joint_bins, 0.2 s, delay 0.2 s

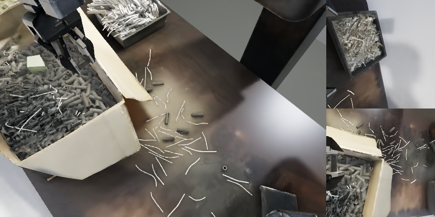R joints -18 -45 32 -123 22 43 89, 370 -173 205, -5 39 -92, 99 11 -1, 31. L joints 31 11 21 -130 0 42 -34, 359 335 142, 79 -22 -58, -28 -96 -2, 107. Camera 458 180 620, -31 -34 -89, -75 67 0

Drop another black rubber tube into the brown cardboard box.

130 131 131 149 123 100 118 0 128 128 128 128 128 128 128 255
